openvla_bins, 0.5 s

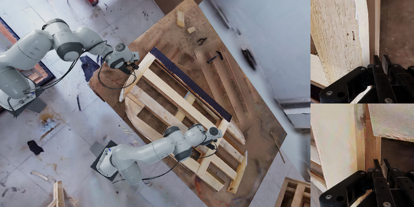R 503 328 1660, 18 35 92, -82 -47 33, 9. L -171 -293 1471, 16 20 97, -81 -54 24, 9. Camera 1405, 43 -11 -90

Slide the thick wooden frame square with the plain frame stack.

119 121 127 129 125 128 24 122 124 129 129 126 128 27
